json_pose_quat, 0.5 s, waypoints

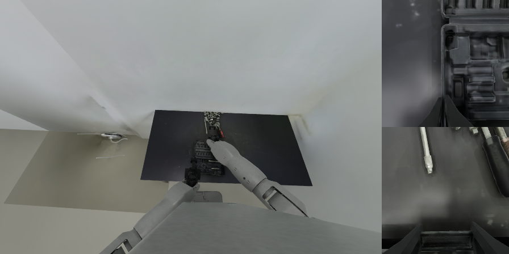R 533 -80 60, 44 -5 -90, -8 -100 1, 50. L 321 50 27, 53 -4 -85, -9 -100 -1, 4. Base. Head 0 63. Camera 162 57 976, 46 1 -89, 1 -100 -1
{"right": {"position": [0.533, -0.080, 0.060], "rotation": [0.015, 0.974, -0.038, 0.224], "gripper": 0.050}, "left": {"position": [0.321, 0.050, 0.027], "rotation": [0.008, 0.960, -0.044, 0.275], "gripper": 0.004}, "base": [0.000, 0.000, 0.000], "head": [0.000, 1.093]}

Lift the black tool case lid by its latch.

{"right": {"position": [0.504, -0.077, 0.116], "rotation": [0.005, 0.977, -0.037, 0.212], "gripper": 0.045}, "left": {"position": [0.322, 0.050, 0.029], "rotation": [0.010, 0.961, -0.039, 0.275], "gripper": 0.000}, "base": [0.000, 0.000, -0.001], "head": [0.000, 1.078]}
